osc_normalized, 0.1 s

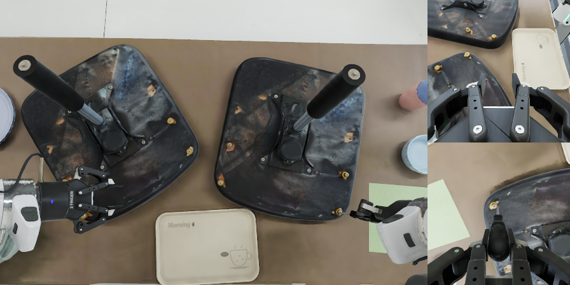R 386 -347 238, -3 1 -100, 40 92 0, 26. L 422 224 231, 5 -73 -68, -100 -7 0, 45. Camera 450 15 874, 15 -1 -99, 1 -100 1

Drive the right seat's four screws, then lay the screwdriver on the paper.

[-0.002, 0.000, -0.009, 0.000, 0.000, 0.004, 1.00, 0.000, 0.000, 0.000, 0.000, 0.000, 0.000, -0.02]
